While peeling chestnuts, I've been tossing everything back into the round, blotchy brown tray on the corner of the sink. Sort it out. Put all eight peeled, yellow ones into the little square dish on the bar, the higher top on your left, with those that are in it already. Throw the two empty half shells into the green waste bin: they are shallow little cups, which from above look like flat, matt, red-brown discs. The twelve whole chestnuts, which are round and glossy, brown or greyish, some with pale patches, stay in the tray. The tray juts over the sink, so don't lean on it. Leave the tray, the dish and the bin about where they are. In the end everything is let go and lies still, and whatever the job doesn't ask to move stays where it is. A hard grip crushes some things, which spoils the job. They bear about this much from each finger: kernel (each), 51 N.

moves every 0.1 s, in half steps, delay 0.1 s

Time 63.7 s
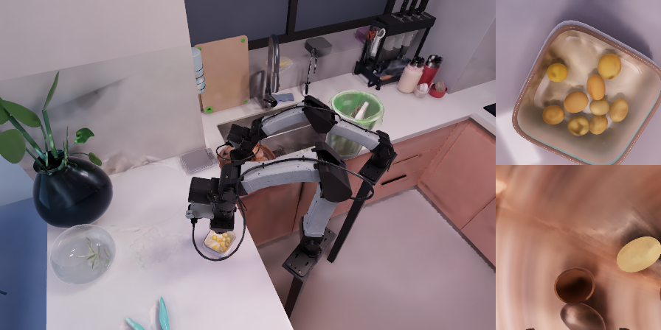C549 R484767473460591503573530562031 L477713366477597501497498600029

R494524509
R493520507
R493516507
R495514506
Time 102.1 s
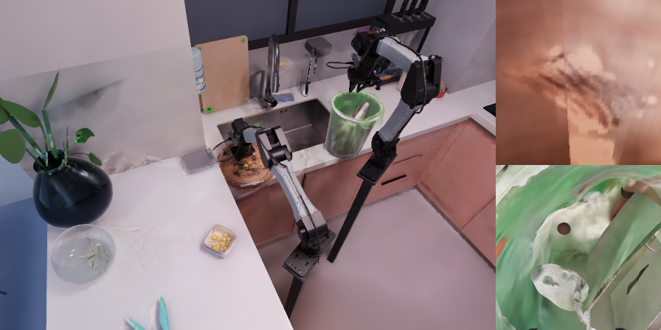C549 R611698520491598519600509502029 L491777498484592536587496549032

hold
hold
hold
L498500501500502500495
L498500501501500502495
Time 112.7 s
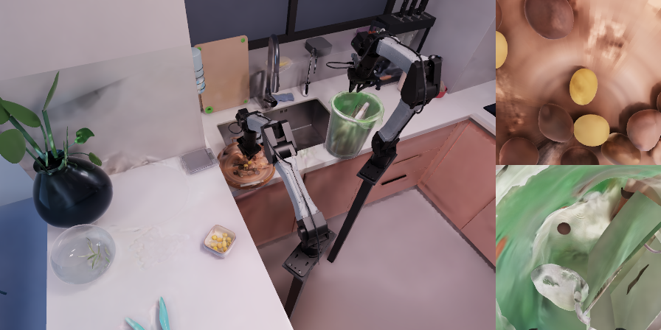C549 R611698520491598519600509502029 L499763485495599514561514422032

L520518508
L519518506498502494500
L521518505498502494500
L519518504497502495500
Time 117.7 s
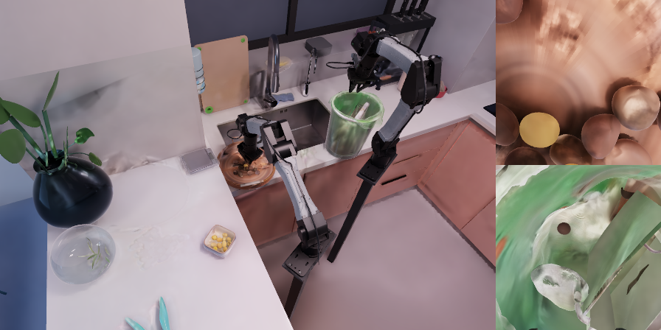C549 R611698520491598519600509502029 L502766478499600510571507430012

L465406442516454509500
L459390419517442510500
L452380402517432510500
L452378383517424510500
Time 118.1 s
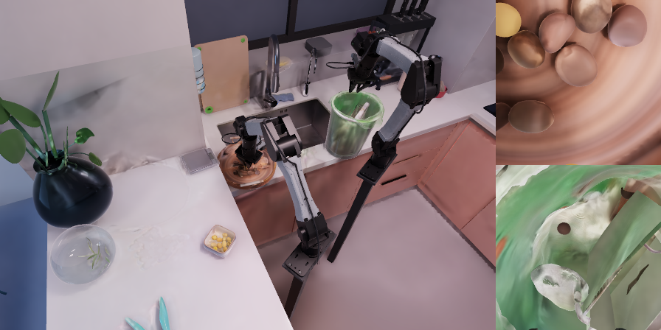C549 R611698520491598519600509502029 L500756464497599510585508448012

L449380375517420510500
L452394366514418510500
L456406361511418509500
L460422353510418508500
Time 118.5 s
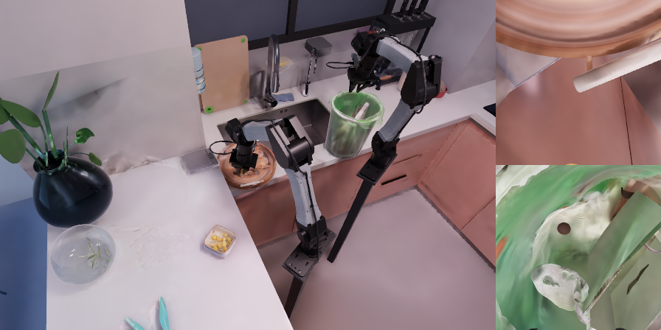C549 R611698520491598519600509502029 L494741443490599513598512486012

L462432344509420506500
L465444338506420505500
L467452334506420505500
L470462334506422505500
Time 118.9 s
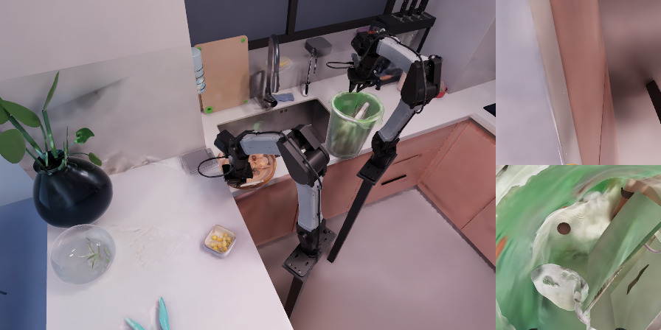C549 R611698520491598519600509502029 L487732418484598512595512528012

L473470332505424504500
L476478347505432504500
L479484362504438502500
L487490388502450503500
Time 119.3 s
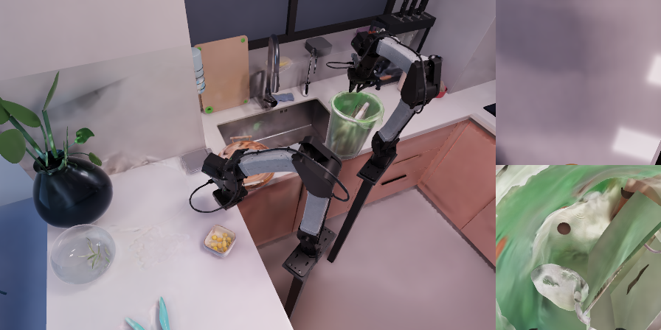C549 R611698520491598519600509502029 L481728392479598507575511565012

L489492406502458503500
L494492427502470503500
L493492440503478505500
L493490451502488506500
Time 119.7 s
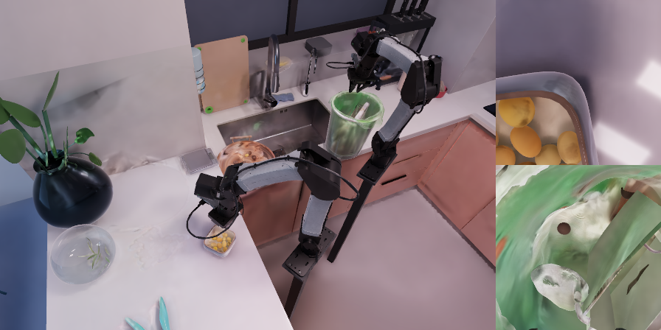C549 R611698520491598519600509502029 L479729377480598503558510581012

L496492459502496506500
L496490469
L496490473499504506500
L495490479499506506500
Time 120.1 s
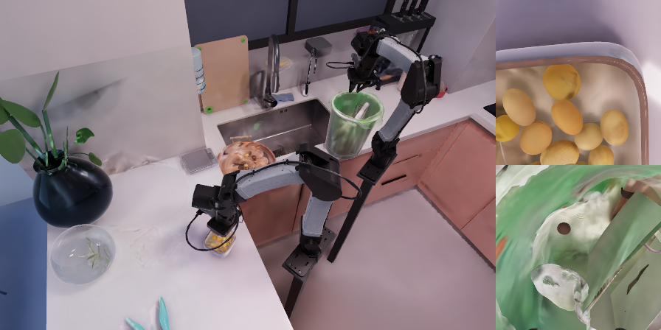C549 R611698520491598519600509502029 L478730370480598503553508584012

L494490480499506506500
L495490486499506506500
L496490491497506507500
L497490495497504507500
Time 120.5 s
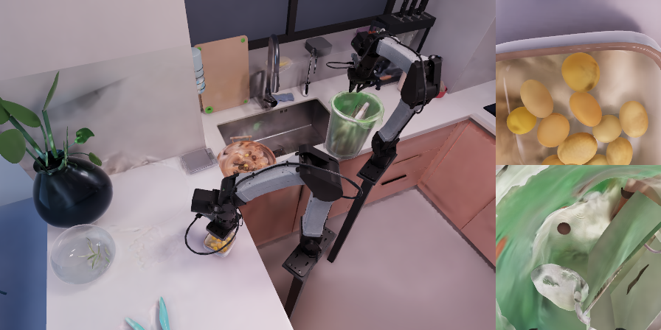C549 R611698520491598519600509502029 L478730368480598503553508584012

L497490495499504506500
L498490497499504506500
L497490495497504507500
L498490497499502506500
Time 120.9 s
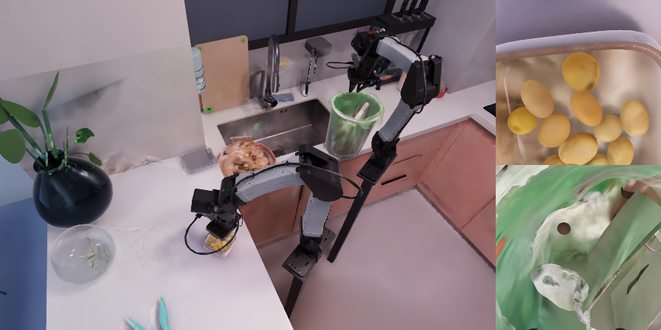C549 R611698520491598519600509502029 L478730368480598503554508584012

L498490497499502506500
L498494497
hold
hold
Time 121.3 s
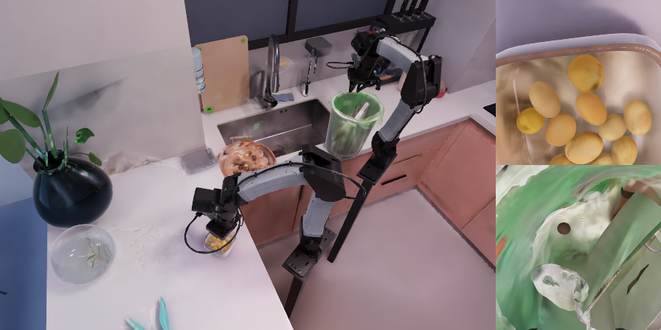C549 R611698520491598519600509502029 L478728368478597503555510583012

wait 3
L486510500
L471518500
L464534500
L461544500
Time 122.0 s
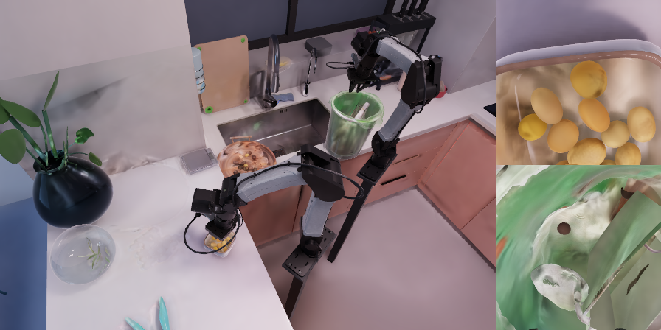C549 R611698520491598519600509502029 L477730368478598503555510583012

L465536502
L472528502
L481518501501500504514
L490514500500500500512
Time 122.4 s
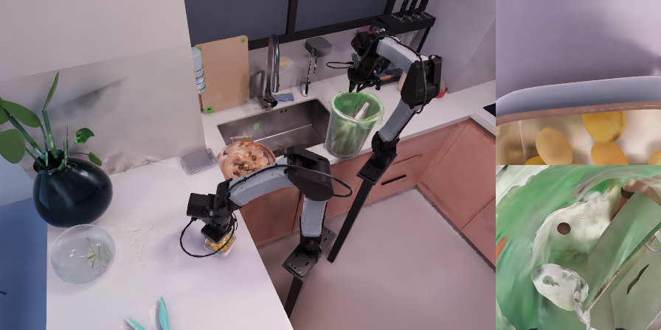C549 R611698520491598519600509502029 L473735368477597503555510583014

L497498499499500498508
L500482500
L503456515
L505432528501502497500
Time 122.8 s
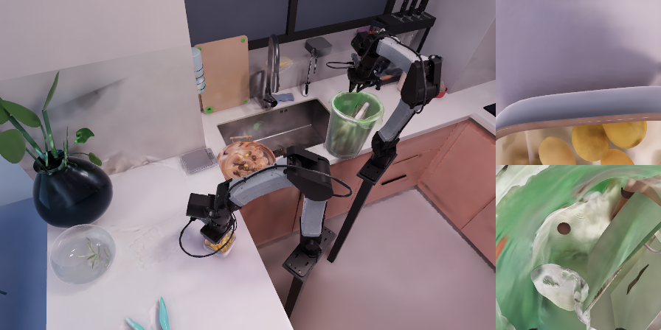C549 R611698520491598519600509502029 L472735368477597503555510583024

L510434575499512498500
L525452618499520496500
L540478652499526491500
L547492654498524489500
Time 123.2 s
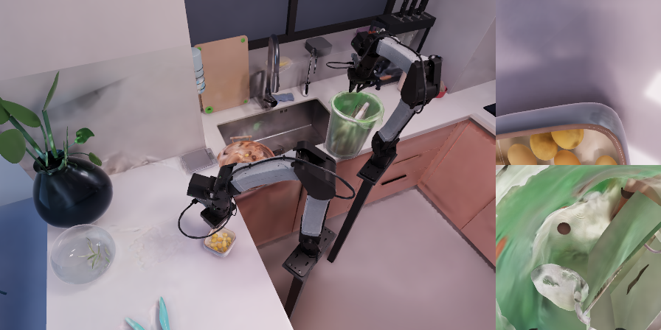C549 R611698520491598519600509502029 L474726380476597505563511577024

L539496650499522491500
L534504649497520492500
L534512649497520492500
L535518651495520493500
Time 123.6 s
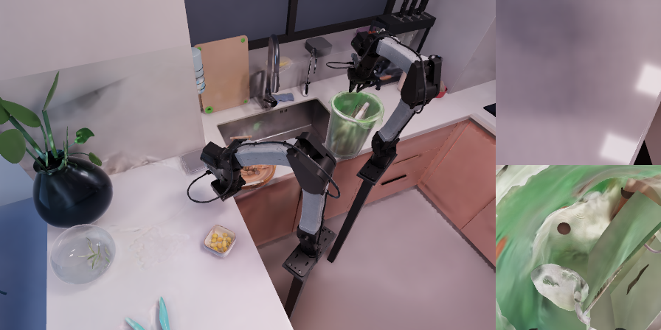C549 R611698520491598519600509502029 L481726406481598510577509563024

L534526649495520493500
L532534650495520493500
L531546646495520493500
L533554644495522493500
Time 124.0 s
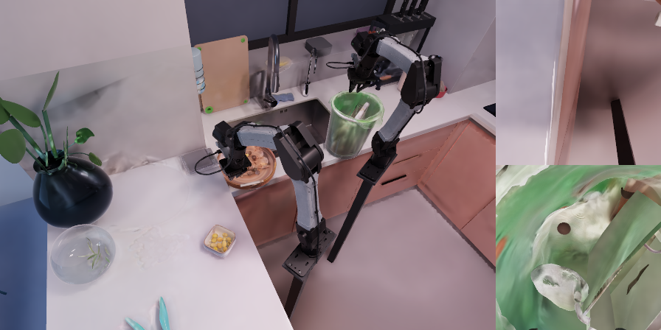C549 R611698520491598519600509502029 L487730431485598512587507549024

L535564641495524493500
L537572639495526493500
L536578635494526492500
L538582631494526492500
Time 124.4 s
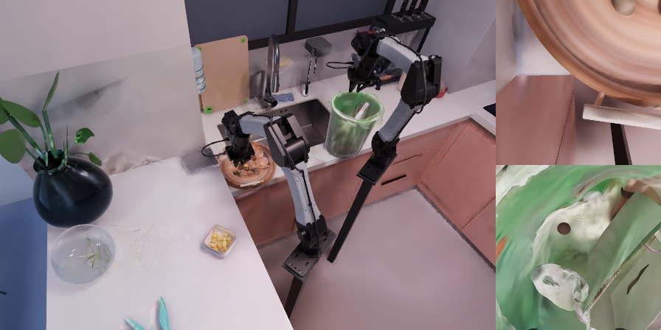C549 R611698520491598519600509502029 L491739455488598513593507535024

L537576615494526492500
L539570597494524492500
L536562575494520492500
L533558560493516493500
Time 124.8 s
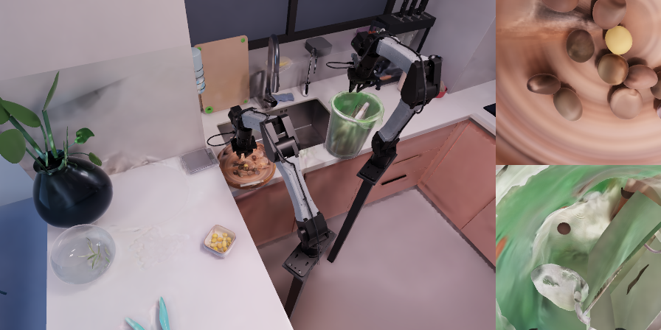C549 R611698520491598519600509502029 L494750475491599514597506523024

L529558539492512491500
L526560524492508491500
L523560509490504492500
L522556504491504494500
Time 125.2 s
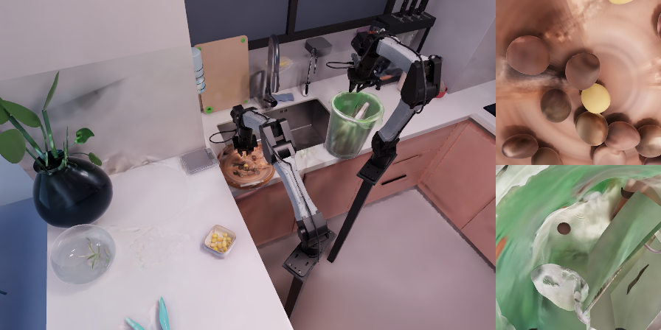C549 R611698520491598519600509502029 L496756482492599515598505519024

L519550504494502495500
L519544504495502496500
L516540506
L514540507
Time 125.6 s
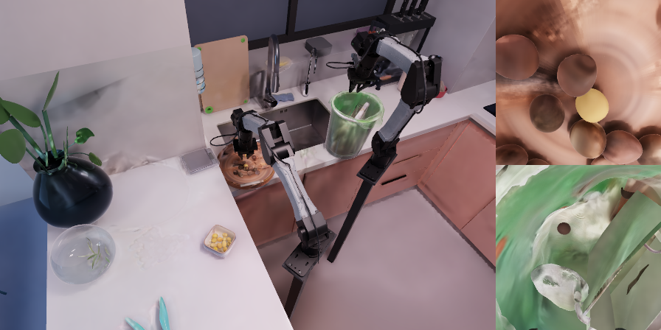C549 R611698520491598519600509502029 L496761482494599512598504518024

L516536506
L516530506
L516526506
L516524506
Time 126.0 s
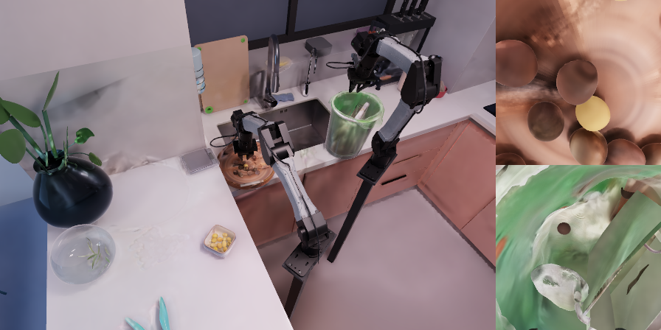C549 R611698520491598519600509502029 L496763482493599512598504518024

L516524506
L516524506
L516522502
L512514499
L504504499
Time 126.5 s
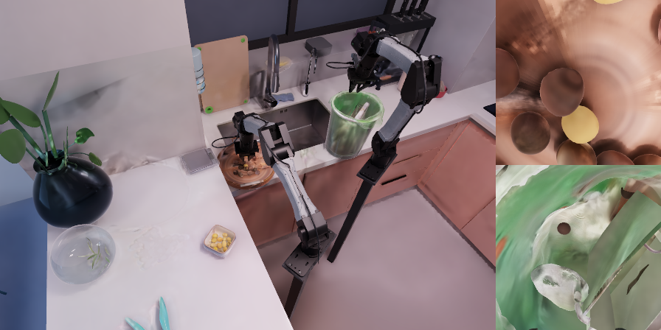C549 R611698520491598519600509502029 L498766483494599511598504517024

hold
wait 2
L499508498502494499500
L502520499501490497500
L501528497501488497500
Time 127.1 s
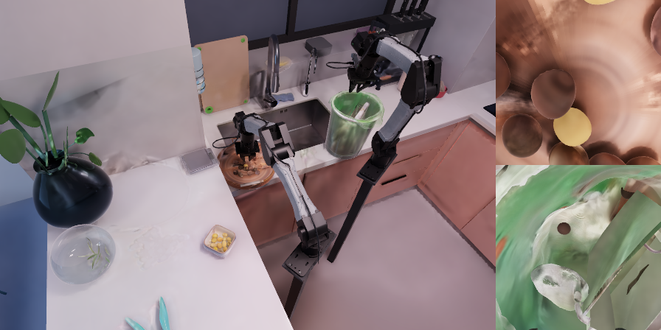C549 R611698520491598519600509502029 L498766483495599512598503518024

L503536493499486498500
L503538493499488498500
L503536493499490498500
L503536493499494498500
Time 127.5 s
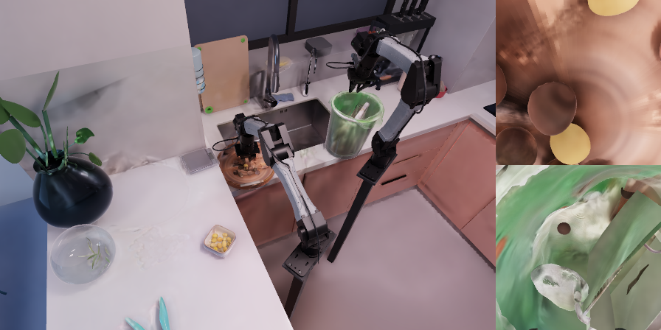C549 R611698520491598519600509502029 L498769484495599513597502523024

L503536493
L503534491
L502532492
L502528492
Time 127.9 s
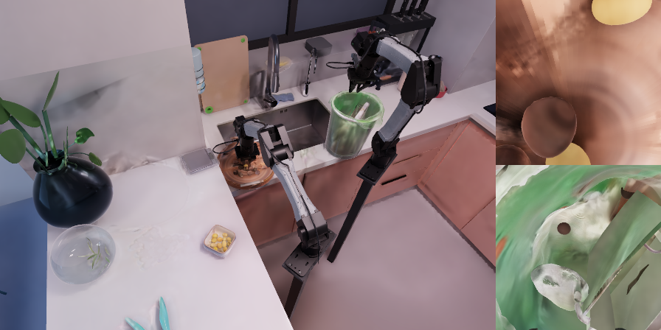C549 R611698520491598519600509502029 L498772484495599513597502525024

L502526492
L501522494
L501520494
L501516494
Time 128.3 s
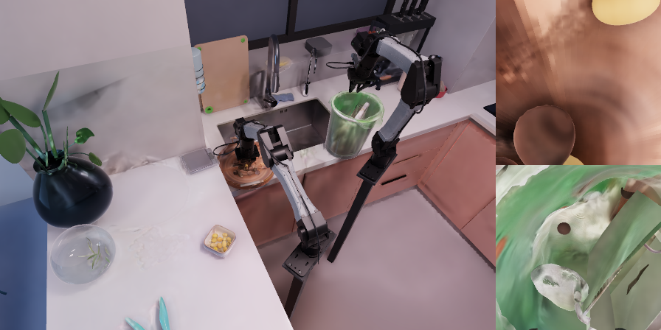C549 R611698520491598519600509502029 L499775484495599512597502525024

L499512496
L499510496
L499508496
L499508496
L501508494
L501510494
L501508494
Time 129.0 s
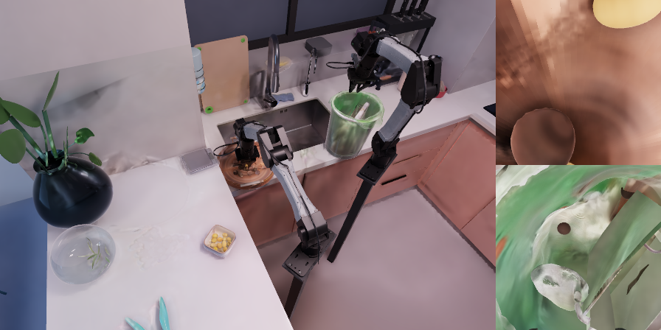C549 R611698520491598519600509502029 L498776484495599513597502525024

L500508493
L502506492
L501504494
hold
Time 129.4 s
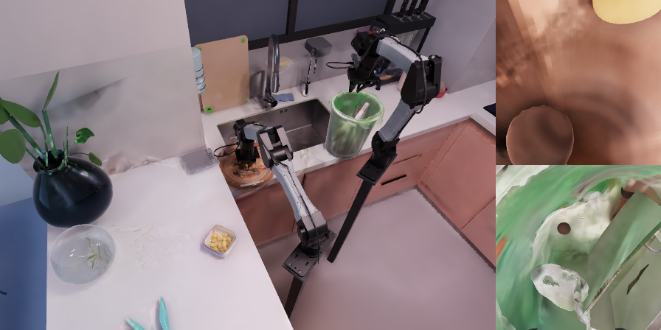C549 R611698520491598519600509502029 L499777483495599512597502525024

L498496501
L498496501
hold
L499496503
L499496503
L499496503
L498496501
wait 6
L499498503500500500495
L498498501500500500495
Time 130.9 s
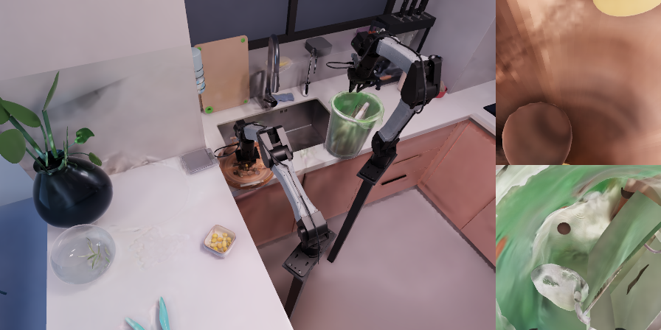C549 R611698520491598519600509502029 L499777483495599512597502525023

L499498503500500500492
L500500500500500500492
L500500500500500500492
L500502500498500501493
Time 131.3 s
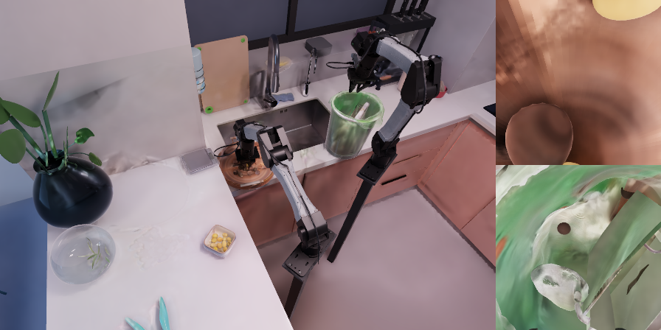C549 R611698520491598519600509502029 L499777483495599512597502525017

L499488503498500501495
L498474504500500500495
L496456501500500500506
L496440498
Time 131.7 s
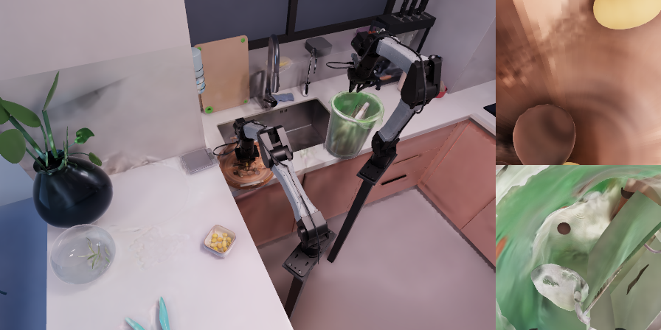C549 R611698520491598519600509502029 L499775484495599512597502525017

L492426488500494500500
L490412485504490502500
L486408476505486504500
L482410466506484505500
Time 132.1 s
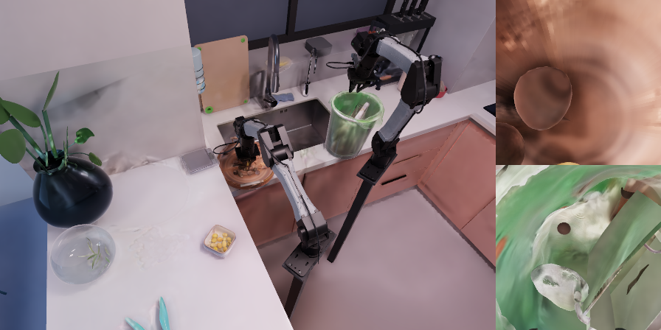C549 R611698520491598519600509502029 L500771481497600509596501527017

L478416457507480507500
L478422450509476506500
L472412434510470508500
L468396425511464509500
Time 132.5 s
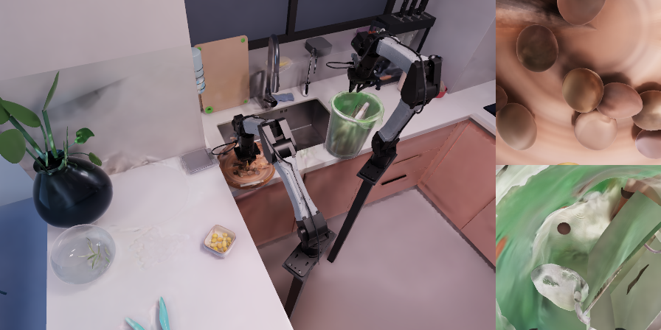C549 R611698520491598519600509502029 L499762472496600507593501536017

L461380408512458511500
L459372397513454513500
L459380383512452514500
L462394373511450512500
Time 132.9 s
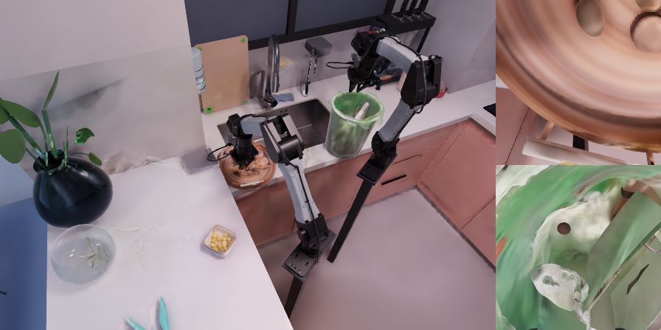C549 R611698520491598519600509502029 L495746456493599508584502554017

L464416362508450512500
L467430356507450510500
L467444348505452511500
L469452347505452511500
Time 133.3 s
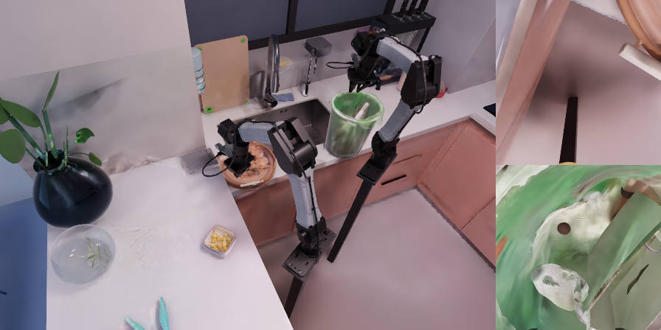C549 R611698520491598519600509502029 L490734433488599508567502575017

L469460344505454511500
L469468344505454511500
L470478346505456511500
L471484348505458511500
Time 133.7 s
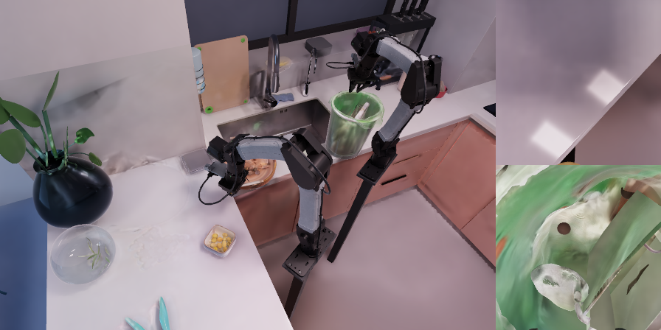C549 R611698520491598519600509502029 L484728407484599505544502590017

L475490364504466509500
L478494382502472511500
L483496408502480511500
L487498424502486511500
